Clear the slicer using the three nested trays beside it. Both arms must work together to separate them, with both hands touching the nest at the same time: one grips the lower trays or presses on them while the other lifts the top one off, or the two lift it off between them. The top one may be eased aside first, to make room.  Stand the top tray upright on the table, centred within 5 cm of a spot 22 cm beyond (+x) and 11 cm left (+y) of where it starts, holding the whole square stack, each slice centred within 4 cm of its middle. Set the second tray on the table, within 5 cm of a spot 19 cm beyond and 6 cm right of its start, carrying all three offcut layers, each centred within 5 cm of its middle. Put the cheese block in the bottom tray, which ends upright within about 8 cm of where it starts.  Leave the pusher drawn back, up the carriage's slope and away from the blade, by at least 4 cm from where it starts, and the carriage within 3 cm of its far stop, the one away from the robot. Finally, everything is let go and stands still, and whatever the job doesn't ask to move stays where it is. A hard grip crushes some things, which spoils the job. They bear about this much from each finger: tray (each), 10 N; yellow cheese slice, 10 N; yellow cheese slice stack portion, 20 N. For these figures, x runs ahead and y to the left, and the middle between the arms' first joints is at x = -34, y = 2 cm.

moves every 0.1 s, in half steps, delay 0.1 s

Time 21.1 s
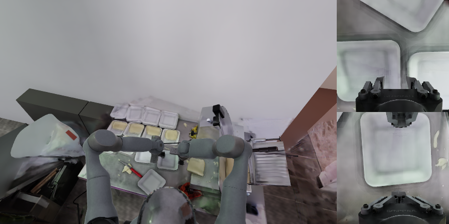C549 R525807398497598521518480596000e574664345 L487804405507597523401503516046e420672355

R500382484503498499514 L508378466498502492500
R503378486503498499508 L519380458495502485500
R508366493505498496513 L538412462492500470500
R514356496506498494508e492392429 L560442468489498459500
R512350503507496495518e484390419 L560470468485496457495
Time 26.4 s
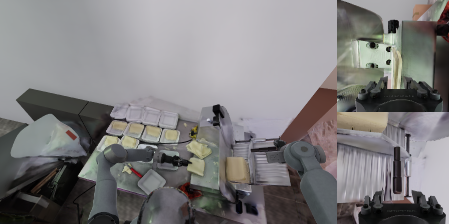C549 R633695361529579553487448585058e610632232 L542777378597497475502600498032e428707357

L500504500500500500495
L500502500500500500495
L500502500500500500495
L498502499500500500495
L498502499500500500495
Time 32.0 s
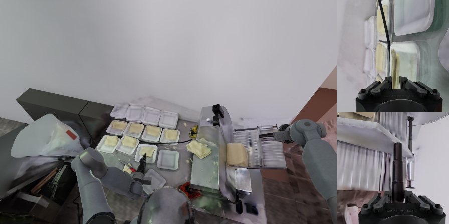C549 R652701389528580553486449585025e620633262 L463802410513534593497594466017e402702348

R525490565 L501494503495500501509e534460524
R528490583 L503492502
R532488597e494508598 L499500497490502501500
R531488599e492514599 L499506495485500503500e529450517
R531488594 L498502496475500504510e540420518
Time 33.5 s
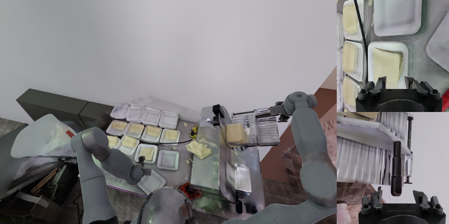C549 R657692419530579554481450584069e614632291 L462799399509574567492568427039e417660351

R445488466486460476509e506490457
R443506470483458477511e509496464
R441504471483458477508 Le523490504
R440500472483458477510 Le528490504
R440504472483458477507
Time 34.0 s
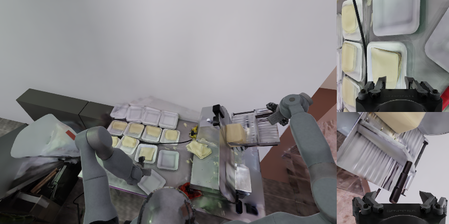C549 R644688410528580553443469576089e614628281 L462799399509574567491567427039e422658351

R442512473484458475508
R436520475484458475505e508504477
R429532475482458476505e509506484
R422540479483456477500
R416548482483456477500
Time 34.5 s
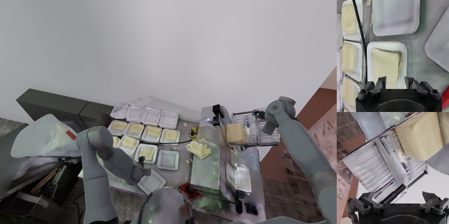C549 R629692404527581552414496551099e614628276 L461799399509574567491567427039e423658352

R411556481483458477500
R409562482482458476500
R407570481482456476500
R421560485484462479500 Le511496502
R431554484487470483500e469476517 Le511496502
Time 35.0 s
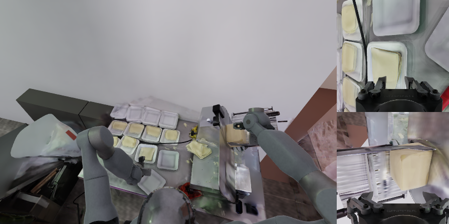C549 R608705401526582551403521515100e614627277 L461799399509574567491567427039e423657352

R453536489491480488500e461466512
R475524491494488490500
R493510496499494495500
R495506497e488492500
R499504497e488492500
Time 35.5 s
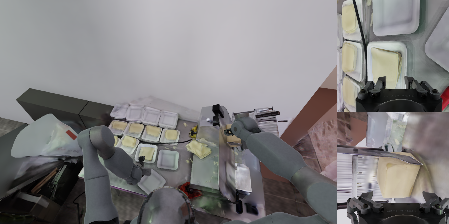C549 R600712399526583550405530500100e609624280 L462799399509574567491567427039e424657352

hold
hold
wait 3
R502518508496502502500 L501480498
R502536517494504503500 L502460497
R504558530493504505500e472494557 L514426496500508500500
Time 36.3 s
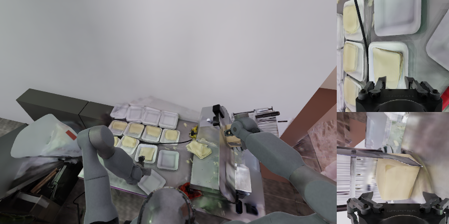C549 R600714400526584548404529500100e607623282 L462797399509574567491568427039e424654350

R504570537493504505500e466498568 L524402495498518499500
R518562529490506501500 L545414503501532498500
R519552523490506501500 L556442507503542499500
R519536520492504502500 L560460509502544501500e491468472
R516532516495504501500e470496536 L558458515503544499500e483476474
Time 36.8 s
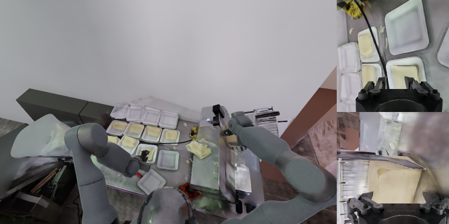C549 R602728407525588541404526502100e602624295 L473778399527574562472568432039e424636340

R512520511e462486526 L561456519502544497500
R509514505497502501500 L560456520503542499500
R506512501 L562460524505542499500
R506512501e476492514 L566464526506544494500e485510503
R506512501497500501500e466488515 L569472533507544492500e477528517
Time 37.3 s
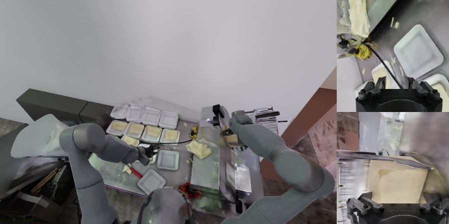C549 R605732409525589539403525503101e597623300 L490768401552571547449570450039e424632336

R507512500 L572476539507542488500
R505510499 L577484542507540483500
R504510498 L578490549508538482500
R504508498e468488512 L581498551509538480500
R502508497e461486512 L583498557511536476500e505598556
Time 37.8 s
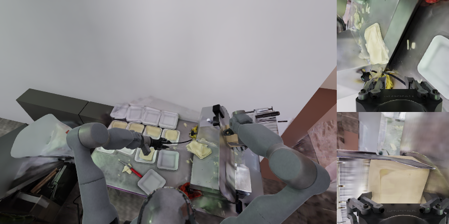C549 R605733409524589539403525503101e593621301 L510764408576561525444579476039e423644344

R502508497 L574500556510532478505e505604551
R502508497 L565498556509528480505
R502508497 L546498545508520486500
R502508497e479494509 L529500533507512492500
R500506496e479494509 L511500518504504498500
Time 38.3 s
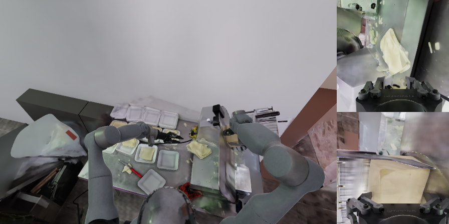C549 R605733409524589539403525503101e589619302 L527764417589546506454589495043e428665355

R500506496 L503500506e492516502
R500506496 Le488512500
R500506496
R500506496
R500506496
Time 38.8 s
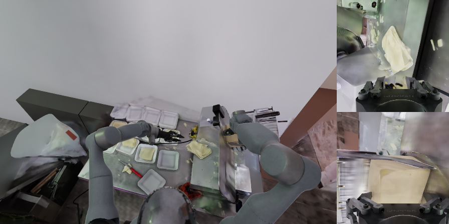C549 R606733410525589539403525503102e586618303 L528764419589545506455589496043e427667356

R500506496
R500506496
R500506496
R500506496
R500506496
R500506496
R500506496
R506500497498502499500 L503508495501502491500
R514494496498502496500 L504516489500502484500
R522488494497504494500 L504534477501500470500
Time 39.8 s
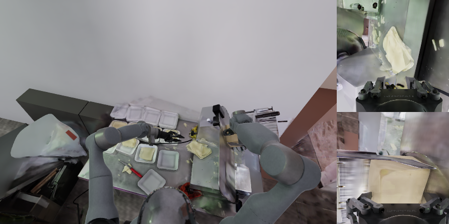C549 R606733409525589539403525503102e586618303 L528765418591541505459591497043e427671356

R529482494498504492500 L509540468502500460500
R535478495499506490500 L507552460499500458500
R541472496500508488500 L509548464500502456500
R549468496499508486500 L517536478501500466500
R553468496500508484500 L526530487501500478500
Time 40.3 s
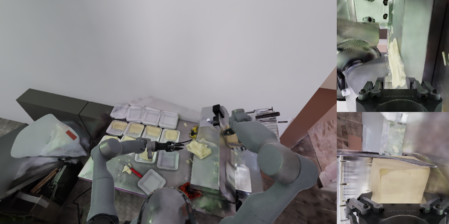C549 R606731408528589536404528505102e584617303 L531775409600507504493600498043e425696358

R553470496500508484500 L545506498503500488494e549536503
R553470496499508486500 L555502504502500497494e552512507
R542476499502506489500 L552496502503502499492
R537480500502506492500 L543496506500500500494
R521490503502504492500 L529500503500498500495
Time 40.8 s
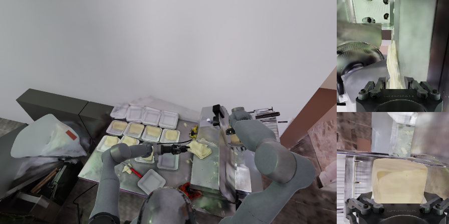C549 R610728407533588534406533507103e581616303 L542778408600499504501600499036e434706358

R510498506502504492500 L522498499
R510496506501502494500 L510500499500500500466
R513494505 L505500499500502500467
R513490505 L502498501500500500478
R513490505 L503502499500500500495
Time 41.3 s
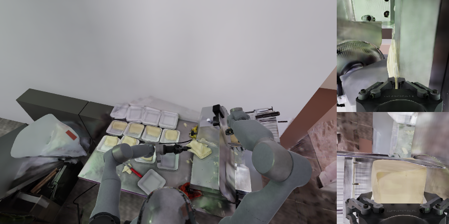C549 R610729407535587533407535508103e580616304 L545777409600499504501600499005e436706358

R513490505 L502504497499500502495
R513490505 L501504498
R513490505 L501504498
R513490505
R513490505
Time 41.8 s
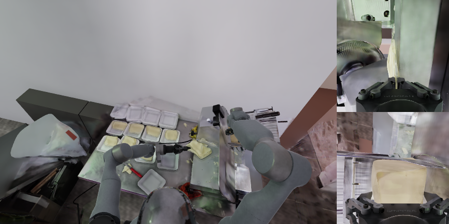C549 R610729407536587533407535508103e580616304 L545777409600499505501600499005e436706358

R513490505 L498492499
R513490505 L498480499
R513490505 L496474500e500472504
R513490505 L495472501e500474504
R513490505 L499476502
R513490505 L501482503
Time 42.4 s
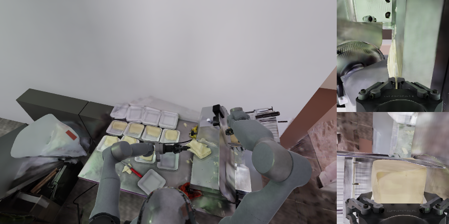C549 R610729407536587533407535508103e580616304 L544775408600501504499600499004e436702359

R513490505 L500488504
R513490505 L499488506
R513490505 L499488506
R513490505 L499488506
R513490505 L499490506
R513490505 L500492504
R513490505 L499496502
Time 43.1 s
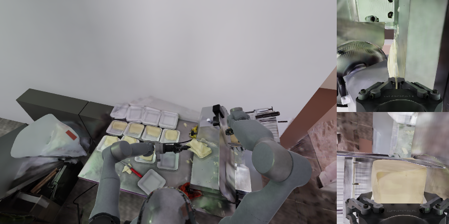C549 R610729407536587533407535508103e580616304 L544773408600500504500600499004e435701359

R513490505
R513490505
R513490505
R513490505
R509502508500506493500 L482500492
R507514508495510488500 L464500486
R513514510493510484500 L425502471
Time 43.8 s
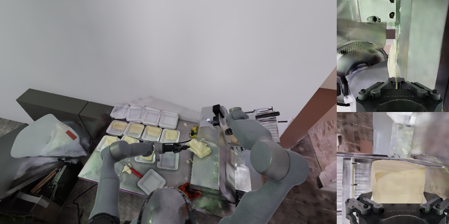C549 R610730407538587531408537510103e579617306 L542772408600499505501600499004e433700359

R516512509494508487500e498522536 L397502455
R511504509498504492460e520518518 L380506447
R507498508499502497460 L382506444
R509494505501502498460 L395512454496486502496
R510496503501502498460 L404520466495470504496
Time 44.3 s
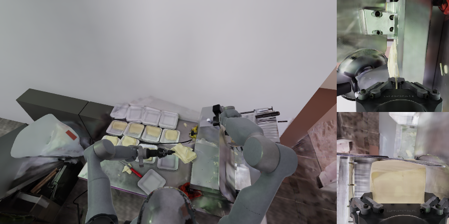C549 R612733408545585526411543512095e577620312 L514773398600500507500600500004e415693355

R502480501500502496460e514500492 L440526472493462505496
R494464499502502492460e510494487 L470528485493458508496
R489452498502502492490 L484522488493458508496
R484444504504500493490 L483522490493458505496
R490456513504500493490 L484524488493458505496
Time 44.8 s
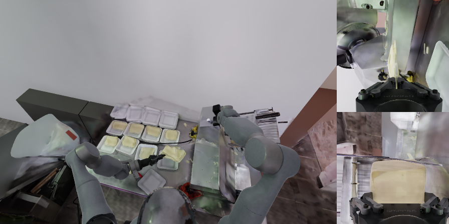C549 R610730406548585523412546514094e578620311 L500779397590507544494600496004e400690348

R499470513505500496490e518502492 L482528487493458505496
R504478514e532506493 L481532489492460507496
R504482514 L483536490491460508496e515530506
R501482514 L495552493485472514496e536510521
R504480514 L510570490477488519496
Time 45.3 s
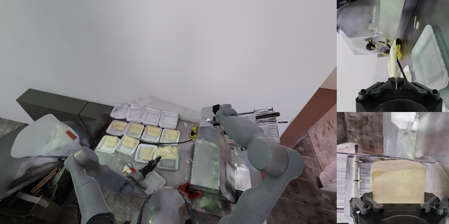C549 R609727406549584523413547514094e580620310 L494788398565517574489598486004e398695347

R503482511 L506556497481496517496
R503488506 L504532500490500510496
R500492504e518504497 L504508500494502506515e536472521
R501496503e520506498 L501498498495502504515e539464520
L505496496492502507520
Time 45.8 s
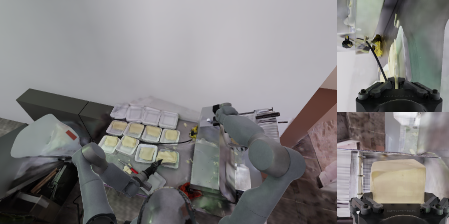C549 R610725408550583525413548515094e581620309 L495797398560533573480594474010e406692351

R499504497 L501508494486502513512
L506514494477502519515
L503520495469502526510e547416511
L506520494470502524506e554420510
L502522497474502522500
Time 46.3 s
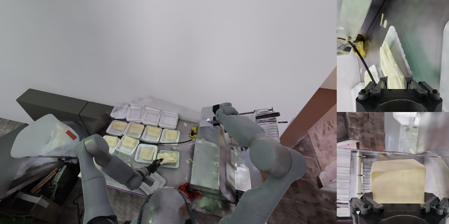C549 R610725408550583525413548515094e581620309 L495800397553555565466583456033e413678354

L488518481481502517500
L479504476490502510500
L471502462491500508500
Re512504500 L470498460492500507500
Re512504500 L465474464493500505500
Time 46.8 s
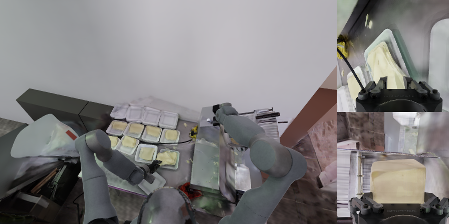C549 R609725407550583525413548515094e582620309 L491802392546569556457572446033e416666352

L460450465493500505500
L436432486495502504500
L414432501
L396432516
L396432516
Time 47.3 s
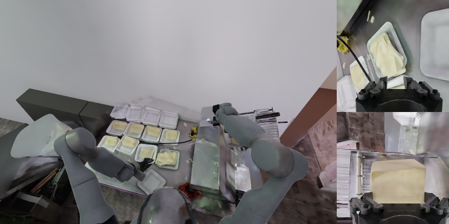C549 R609725407550583525413548515094e583620309 L478789389545572553455569444033e408651342

L405438517e438446416
L417448517e445462423
L442464513
L459476511
L480492502
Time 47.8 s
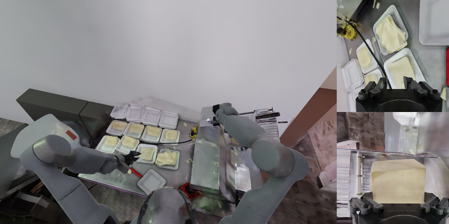C549 R609725407550583525413548515094e583620309 L456774393544572553455569444033e395637323

L490500501
L497504498
L497504498
L497504498
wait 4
R492482498505496499490
R485464494513490498490
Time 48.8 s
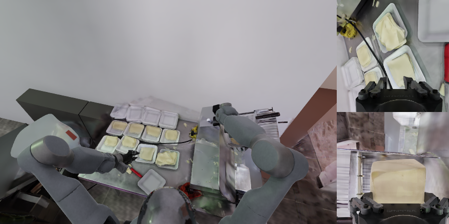C549 R609725407550583526413548514094e584620307 L455773393544573553454569444034e395636322

R473432487520484498490
R465416477524482498490
R459402458522480501490
R458398444516478504490
R449400436510476506490
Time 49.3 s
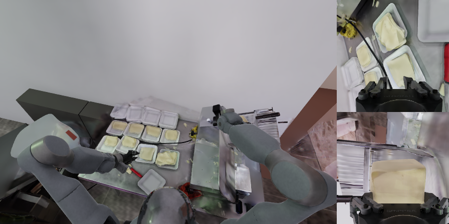C549 R603709403547577544413548510094e588613290 L455773393544573553454569444034e395636322

R436404435509476508490
R405430445506472510490e500492396
R384452457505470512490e469484418
R370478465500470512490
R371490472498472511490
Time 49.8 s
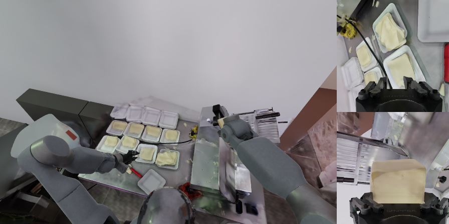C549 R581690387527578557409539490094e590610262 L455773393544573553454569444034e395636322

R365506478497472514490
R365512478497472514490
R370524478495472513490e476490505
R371538476495474513490e471488514
R380556475491476511490
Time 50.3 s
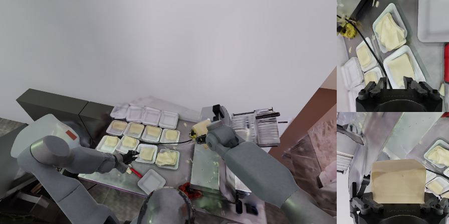C549 R548694380504582558410528466094e587609261 L455773393544573553454569444034e395636322

R385568475490476510490
R395586474488478509490
R404594475486480508490
R412606473484482507490
R415608475484482507490
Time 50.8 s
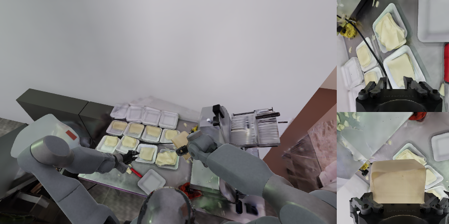C549 R522713375488586549417518448094e581608274 L455773393544573553454569444034e395636322

R419610472484484507490e491522612
R421610473484484507490e498536624
R416612470484484507490
R416610470483484506490
R418608474483484506490e491576633
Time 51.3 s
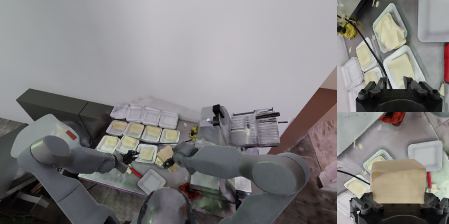C549 R503741368479591535425508435094e576614302 L455773393544573553454569444034e395636322

R418606478484484507490e505598639
R415608472482486511490
R413608471483486509490
R424594475485486505490e486610596
R434582478487488506490e506620586
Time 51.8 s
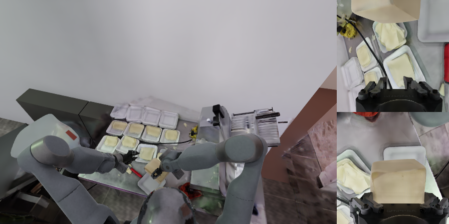C549 R484768363472594521435498424094e569633329 L455773393544573553454569444034e395636322

R448558482488494509490
R461538484490496506490
R477516492495498504490e510544522
R488504493e520534514
R492498491
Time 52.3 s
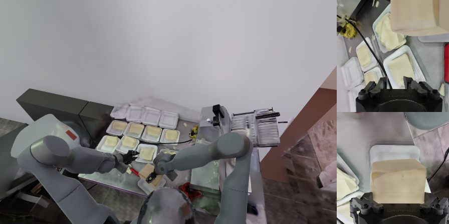C549 R476780361469594515439493421094e569651341 L455773393544573553454569444034e395636322

R490496490
R492498491
R492498491
R495498493
R496498495
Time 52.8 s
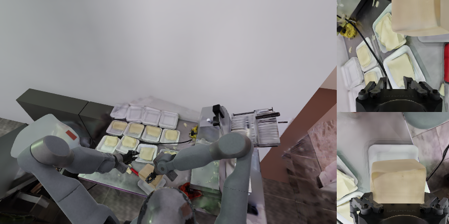C549 R476780360468594514439491421094e570653342 L455773393544573553454569444034e395636322

R497498498
hold
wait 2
R500516500
R497532501
R500560500e516580528
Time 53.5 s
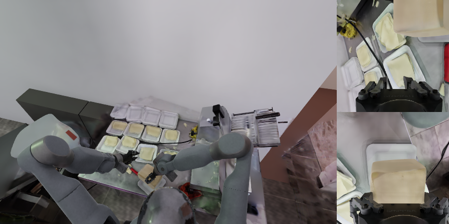C549 R475781360467594514439490421094e571655343 L455773393544573553454569444034e395636322

R502578501502502501490e525608533
R500570496
R500550493
R503538499e516562509
R502536501e524570507
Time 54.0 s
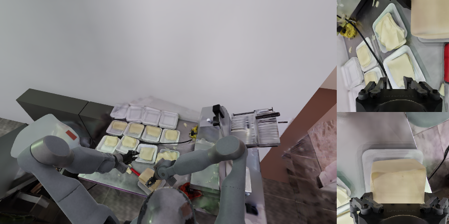C549 R475795360467593515439491421094e573671348 L455773393544573553454569444034e395636322

R499530497
R498524496
R500514500e506526501
R501508498e507520500
R502504497501500498514
